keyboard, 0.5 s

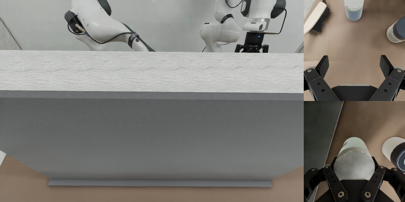R -18 749 439, 0 100 1, -39 -1 92, 77. L 483 606 680, 0 88 -47, -100 0 1, 88. Camera 879, 1 80 60, 100 -1 0

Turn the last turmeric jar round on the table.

R> a79 r68 w46 q32 x40
